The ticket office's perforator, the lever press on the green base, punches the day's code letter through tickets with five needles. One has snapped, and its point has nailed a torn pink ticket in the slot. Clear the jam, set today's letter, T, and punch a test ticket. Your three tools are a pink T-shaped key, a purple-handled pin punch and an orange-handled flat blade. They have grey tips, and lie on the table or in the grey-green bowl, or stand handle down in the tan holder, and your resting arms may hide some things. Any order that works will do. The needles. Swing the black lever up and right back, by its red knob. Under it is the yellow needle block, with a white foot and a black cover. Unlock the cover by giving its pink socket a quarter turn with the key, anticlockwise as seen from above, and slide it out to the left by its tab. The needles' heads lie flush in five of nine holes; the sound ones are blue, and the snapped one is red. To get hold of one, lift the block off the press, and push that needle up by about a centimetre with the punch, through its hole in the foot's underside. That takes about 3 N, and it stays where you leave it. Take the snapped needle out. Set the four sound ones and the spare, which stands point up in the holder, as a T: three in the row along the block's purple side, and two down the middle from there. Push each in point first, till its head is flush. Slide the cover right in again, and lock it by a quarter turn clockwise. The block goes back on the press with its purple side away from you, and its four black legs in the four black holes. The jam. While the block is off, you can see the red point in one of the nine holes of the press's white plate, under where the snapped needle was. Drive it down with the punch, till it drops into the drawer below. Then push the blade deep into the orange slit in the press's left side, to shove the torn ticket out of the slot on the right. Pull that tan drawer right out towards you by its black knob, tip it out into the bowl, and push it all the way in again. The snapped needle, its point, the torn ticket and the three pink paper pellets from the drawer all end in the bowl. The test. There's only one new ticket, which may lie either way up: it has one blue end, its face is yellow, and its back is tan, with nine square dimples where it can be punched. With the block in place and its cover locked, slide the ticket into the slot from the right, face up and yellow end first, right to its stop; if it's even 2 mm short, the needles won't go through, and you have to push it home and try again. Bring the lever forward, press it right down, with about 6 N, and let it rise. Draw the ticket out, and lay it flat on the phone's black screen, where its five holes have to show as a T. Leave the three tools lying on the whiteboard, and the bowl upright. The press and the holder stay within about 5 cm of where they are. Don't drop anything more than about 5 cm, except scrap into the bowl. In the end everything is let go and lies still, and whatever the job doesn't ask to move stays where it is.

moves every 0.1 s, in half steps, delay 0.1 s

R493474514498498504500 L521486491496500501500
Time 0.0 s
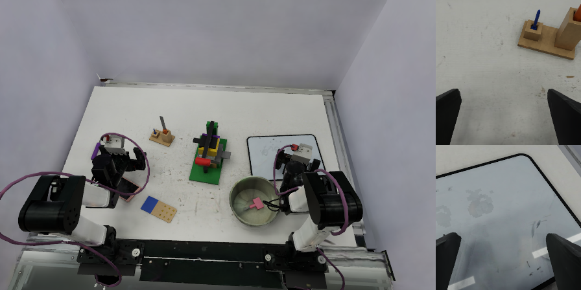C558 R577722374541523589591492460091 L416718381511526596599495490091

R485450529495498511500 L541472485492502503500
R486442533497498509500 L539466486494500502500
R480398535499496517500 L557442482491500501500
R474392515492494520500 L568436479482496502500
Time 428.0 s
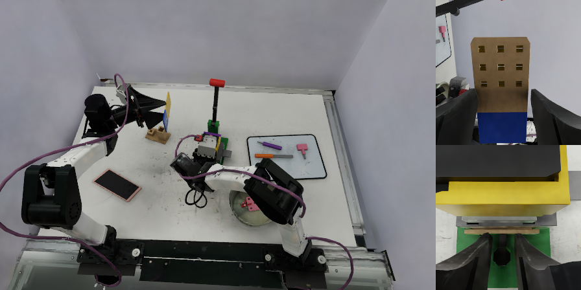C558 R490724372518552584598501478021 L456660387586501551500400502055

R498514508
R498514508
R498512508
R498512508
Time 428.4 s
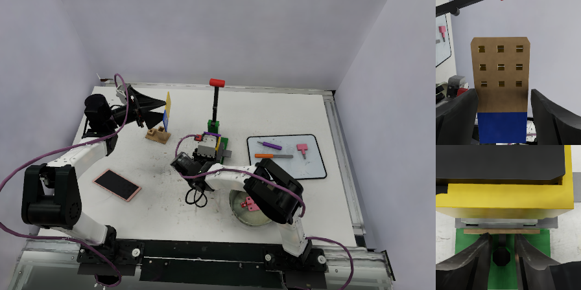C558 R490724372518552583598500479021 L456660387586501551500400502055

R498512508
R498510508
R498504508
R498496508
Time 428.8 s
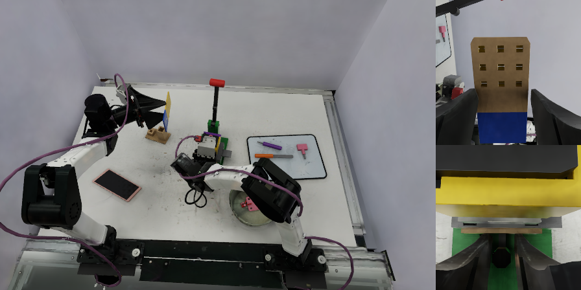C558 R490726372518553583598499479021 L456660387586501551500400502055

R498492508
R500492507
R500492507
R500492507
R497492507
R499492506
R499492506
R499492506
R495490492501502502519
R492490477501502502519
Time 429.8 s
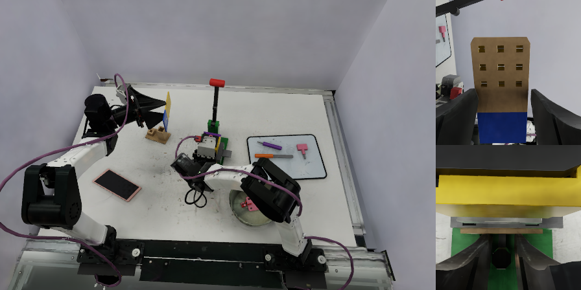C558 R490727372518553583598499479023 L456660387586501551500400502055

R491468461502502499514
R496450443
R496428428502502499540 L522488500
R493410416502498503540 L542476499
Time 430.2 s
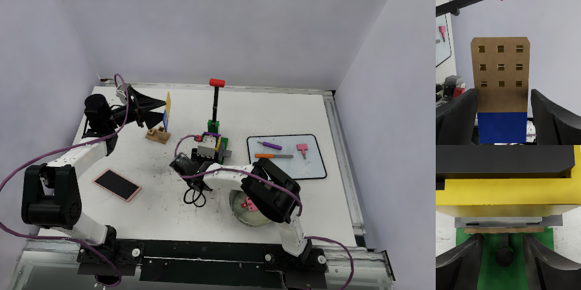C558 R489725371519553583597500477045 L456660387586501551500400502055

R494408415501498509533 L550470500
R503408417502498513506 L571472499
R510416417500498519500 L577476504
R515420414501496523500 L585484506
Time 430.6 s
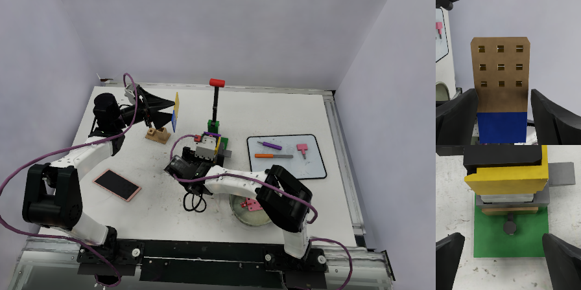C558 R487710363514551585597510477083 L467659385587502549501400503055

R515446425499496517500 L560488508502494499490
R519458420495494515500 L559496514500492500490
R521470419494494513500 L564508520500492500490
R523468408493492514500 L579514522500492500490
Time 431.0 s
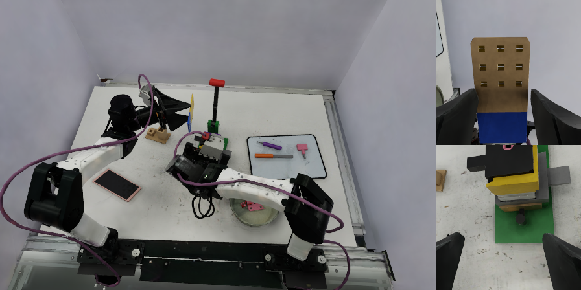C558 R487697358507548587594526478083 L476659383588502548501400502055

R520474417493492512500 L570514519
R520468417494492516500 L541504519502494499490
R522470416494492516500 L510490522506492498490
R522466409493490519500 L498480523508492497490
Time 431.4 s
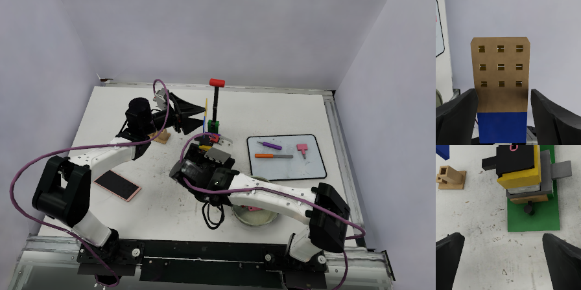C558 R487687351499546589590540480083 L487663383588504548502400505055

R519480420493492512500 L499482520508494497490
R522480424493492512500 L499482517506494498490
R522480424493492512500 L501482516506496498490
R522468416495492515500 L500486514506496498490
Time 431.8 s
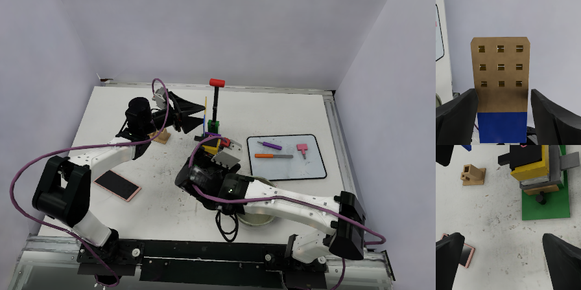C558 R488679343491545589584551482083 L486661384587503550502400503055

R520474429496494512500 L501496509
R523460437499494520500 L499506506
R523450444500496526500 L499508503
R519460449500494522500 L500504500
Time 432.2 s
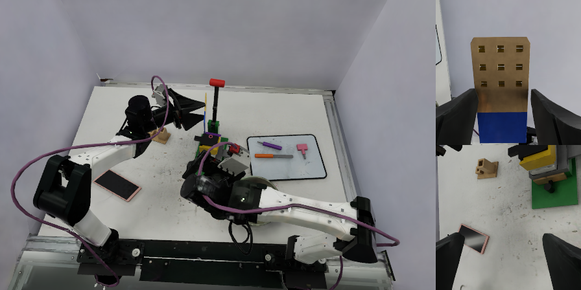C558 R489672337485543589578560484083 L487660386586502551501400502055

R520460465501494528500
R521470484502494532500
R518482505504492538500
R516496521504490543500
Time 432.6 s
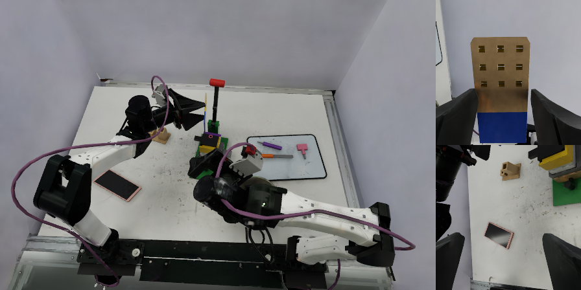C558 R492662335477534591562577487083 L487660386586502551501400502055

R506510539504484543500
R490514547504478546500
R478516550505474547500
R471512550507470548500
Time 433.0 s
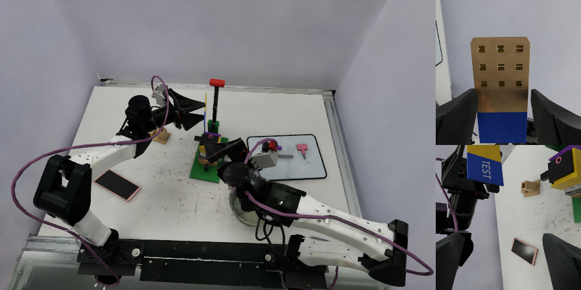C558 R499662348476525594542590487083 L487660386586502551501400501055

R465506542509468549500
R465502530510466544500
R459502517509466539500
R456506498504468528500
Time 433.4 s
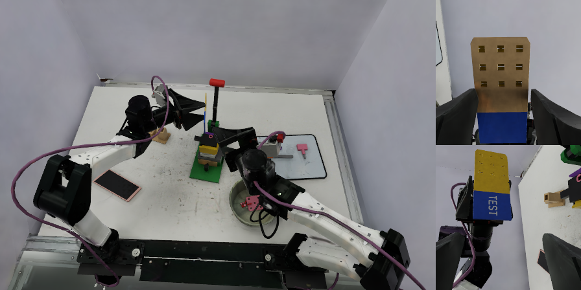C558 R501662360470513594523597494083 L487660386586502551501400501055

R458510491502470525500
R463512488500472522500
R471518493499476520500
R471526493497478517500
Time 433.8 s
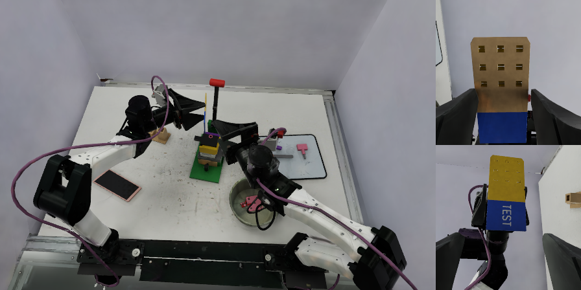C558 R500660364466505594512599499083 L487660386586502551501400501055

R469528489495478515500
R470528486494478513500
R471528488494478513500
R472528487495478511500
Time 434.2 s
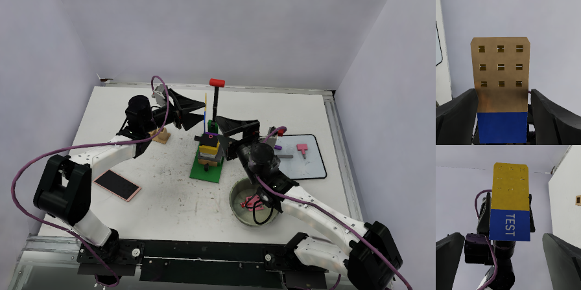C558 R500659366464502593506600500083 L487660386586502551501400501055

R471530481496478508500
R469532475493478504500
R469530470494480502500
R470532469493480500500
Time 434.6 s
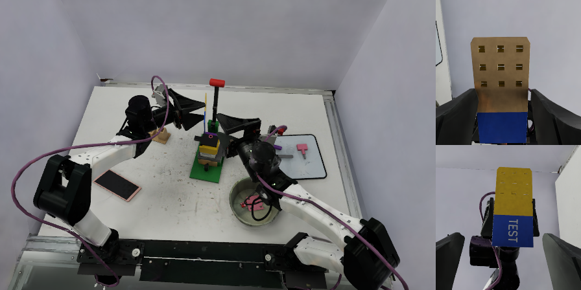C558 R500659368463499593502600502083 L487660386586502551501400501055

R471534471492482498500
R471536471492482498500
R472532473492482498500
R480520480494486499500
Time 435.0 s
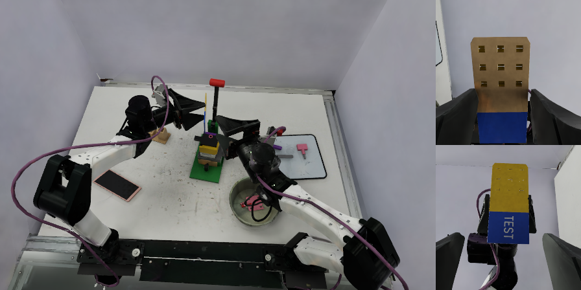C558 R499662367460501592502600499083 L487660386586502551501400501055

R485506484497490499500
R491502489
R497502495
hold
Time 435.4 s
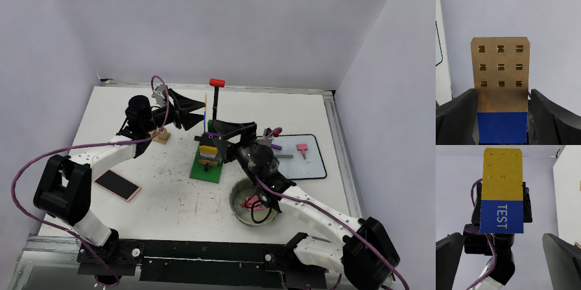C558 R497663365456502590501600498083 L487660386586502551501400501055

R504502499
R503502501
R503500501
hold
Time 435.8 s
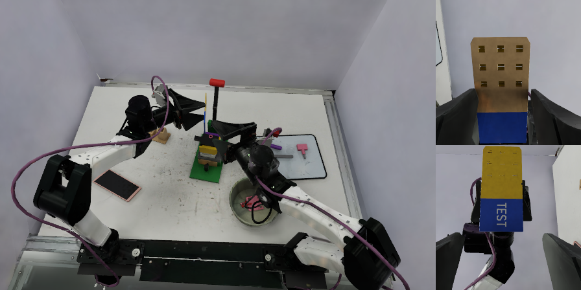C558 R497663364456502590502600498083 L487660386586502551501400501055

hold
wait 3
R488496518499498503500
R475492528499496506500
R471490533499494506500
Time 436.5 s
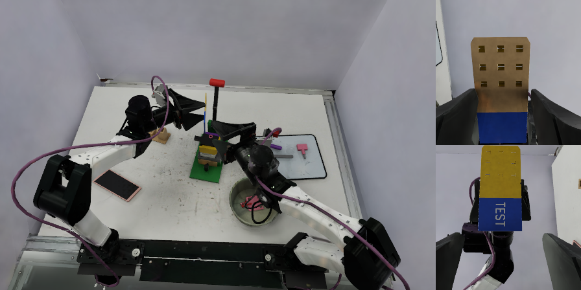C558 R496664365455504589503600497083 L487660386586502551501400501056

R468474535503496508500
R472450530508496512500
R473442528512496514500
R476446525510496512500
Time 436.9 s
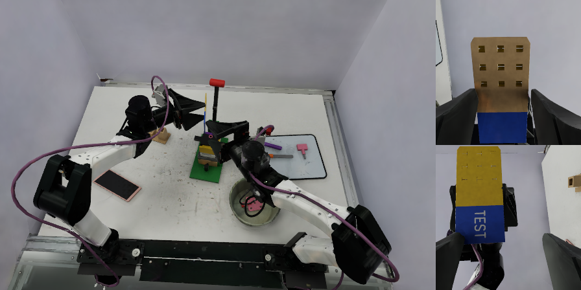C558 R492668369455509589504600492083 L486660386586502551501400502056

R478450521510496512500
R478450521509496511500
R477450523509496511500 L504500495
R475450524511496510500 L506500494
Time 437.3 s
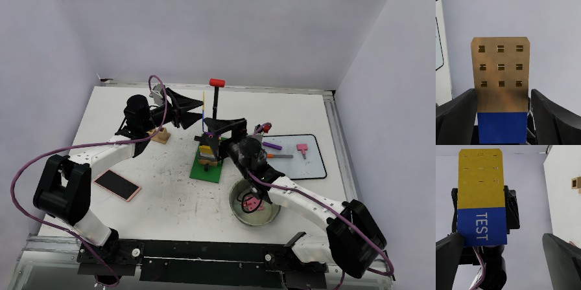C558 R491668371455509589503600492083 L485661387585502553501400502056

R476452518511496510500 L507500493
R480454513511496510500 L507500493
R482454509511496510500 L506500491
R484456508510496508500 L506500494
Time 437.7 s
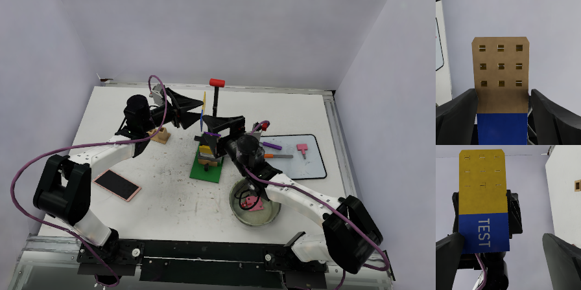C558 R490668372455508589503600492083 L485661387585502553501400502056

R484456508510496508500 L506500494
R484454508510496508460 L506500494
R484458505510494508460 L506500494
R488470500509494506460 L506500494
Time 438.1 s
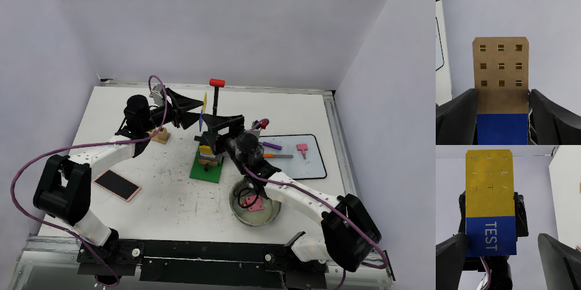C558 R489662374455503589499600496045 L485661387585502553501400502056

R492498496503494501460 L504498495
R495502496500496500460 L502498496
R497500495500496500475
R499498496
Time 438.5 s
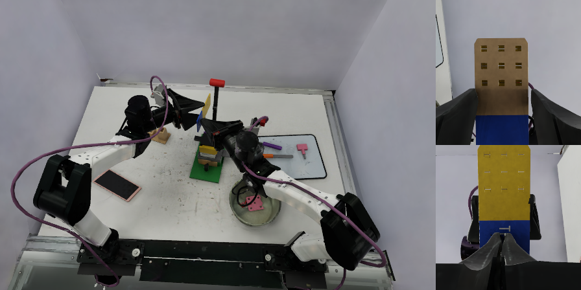C558 R488662374454503589499600496000 L486661386586502552501400502056

L497498502
L497498502
hold
L497498502
hold
L498498504
L498498504
L498498504
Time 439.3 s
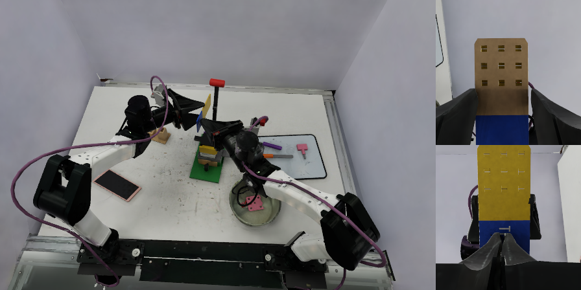C558 R488662374454503589499600496000 L486661386586502551501400502056

hold
hold
hold
hold
R501504502
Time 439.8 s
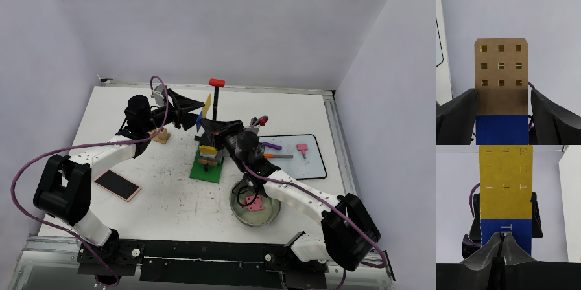C558 R488662373453502588499600497000 L486661386586502551501400502056

R501504502
R501506502
R501506502499502498540
R501504502499502498540
R501506502499502498540
